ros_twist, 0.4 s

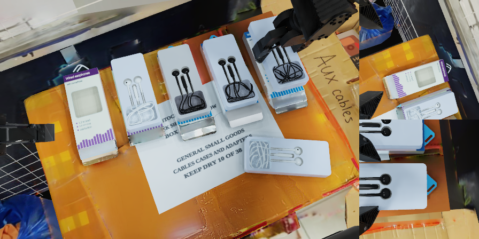R 490 -265 57, 18 1 -98, 0 -100 -1, 72. L 400 255 187, 33 -8 -94, -26 -97 -1, 99. Camera 164 54 698, 34 -10 -94, -28 -96 0

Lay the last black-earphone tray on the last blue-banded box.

right_twist: {linear: {x: 0.000, y: 0.002, z: -0.048}, angular: {x: 0.00, y: 0.02, z: -0.03}}
right_gripper: {position: 0.032}
left_twist: {linear: {x: -0.031, y: -0.119, z: -0.040}, angular: {x: -0.03, y: -0.07, z: -0.41}}
left_gripper: {position: 0.099}
